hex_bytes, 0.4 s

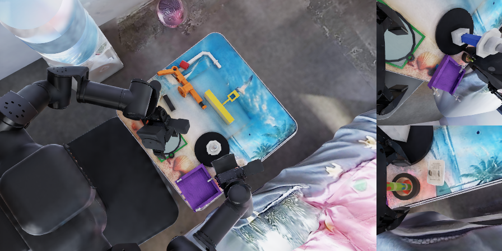R 151 1487 -28, 0 100 0, 37 0 -93, 87. L -72 1437 78, 31 76 -57, -36 -46 -81, 105. Camera 1497, 0 99 12, 100 0 0

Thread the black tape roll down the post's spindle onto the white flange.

80C7FF7ED8108097F5A4F800800800800800800000
